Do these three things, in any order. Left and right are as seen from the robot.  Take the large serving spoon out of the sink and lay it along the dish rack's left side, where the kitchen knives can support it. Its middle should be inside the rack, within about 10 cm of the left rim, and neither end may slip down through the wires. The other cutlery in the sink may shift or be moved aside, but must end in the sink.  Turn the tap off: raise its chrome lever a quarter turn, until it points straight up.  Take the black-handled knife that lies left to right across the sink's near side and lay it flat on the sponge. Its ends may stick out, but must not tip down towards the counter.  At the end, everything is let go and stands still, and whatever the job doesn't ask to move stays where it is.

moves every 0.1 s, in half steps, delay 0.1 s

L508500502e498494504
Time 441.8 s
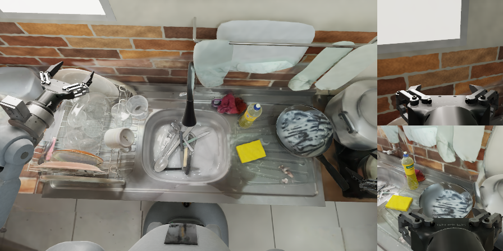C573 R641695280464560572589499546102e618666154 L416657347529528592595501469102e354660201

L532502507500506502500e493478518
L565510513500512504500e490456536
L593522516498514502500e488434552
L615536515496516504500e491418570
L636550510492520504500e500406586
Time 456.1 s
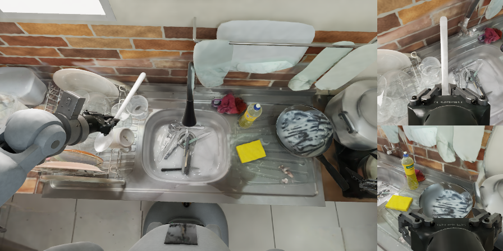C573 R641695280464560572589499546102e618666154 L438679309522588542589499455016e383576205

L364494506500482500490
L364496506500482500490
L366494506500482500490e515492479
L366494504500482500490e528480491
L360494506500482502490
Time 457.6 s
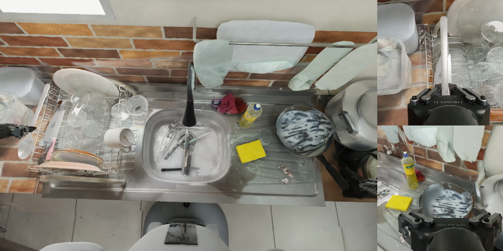C573 R641695280464560572589499546102e618666154 L357708309504593537599500488016e382578218

L504564506e488522544
L504544504e496514536
L500518504
L502504506
L500496506
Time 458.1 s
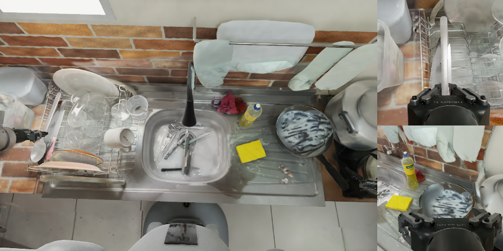C573 R641695280464560572589499546102e618666154 L357721309504594534599500488016e378583227

L500498504
L500498504
L500498504
L500498504
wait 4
L502516500496504500490
L504530498496508500490
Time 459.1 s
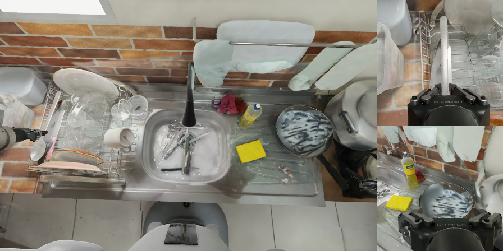C573 R641695280464560572589499546102e618666154 L357721310504594535599500487016e378584227

L502536498496506500490
L502534498498504500490
L500528500
L500524498500504500490
L500512500
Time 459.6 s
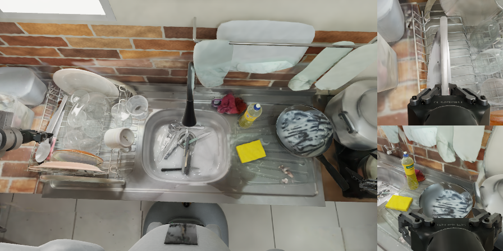C573 R641695280464560572589499546102e618666154 L358730309506594532598500482016e375588230

L500504500
hold
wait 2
L498502498500500502515
L498502498500500502515
L500502498498500500513
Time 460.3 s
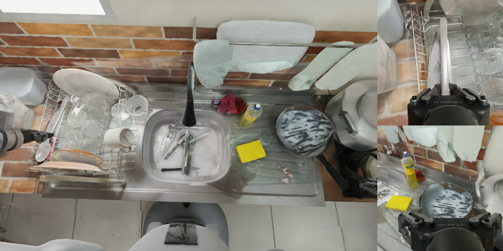C573 R641695280464560572589499546102e618666154 L358730310506594533598500482021e375589231

hold
hold
hold
hold
L502482500500500500507
L500466500500500500507
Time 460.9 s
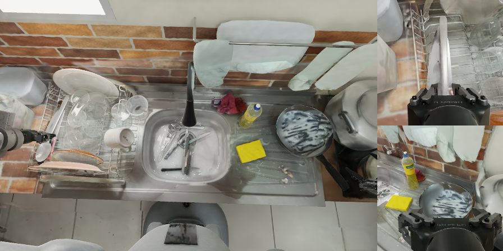C573 R641695280464560572589499546102e618666154 L358730309506595532598500482030e375588231

L498440500500500500508
L496426496500498500505
L494404498
L494394494
L492402496e557448483
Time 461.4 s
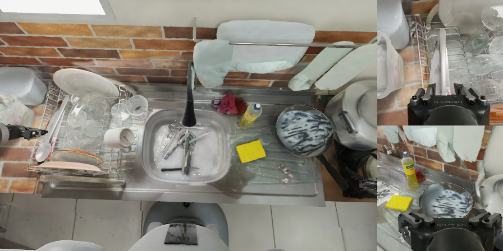C573 R641695280464560572589499546102e618666154 L358712309506595532598499482039e382580226

L490416496e554456492
L490444496
L492460498
L496482498
L496492498e512494507
